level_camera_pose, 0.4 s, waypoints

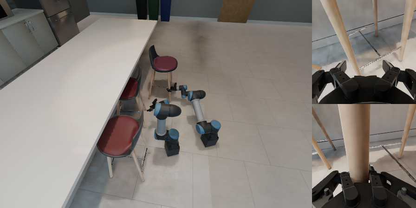R 181 1517 1819, -91 34 22, 27 10 96, 15. L -92 1418 1316, -77 60 21, 38 18 91, 85. Camera 1746, 0 71 70, 100 0 0
R545879705409534522527510596015 L477854579423560521538518591085

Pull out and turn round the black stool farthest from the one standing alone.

R546879706409535524529509595014
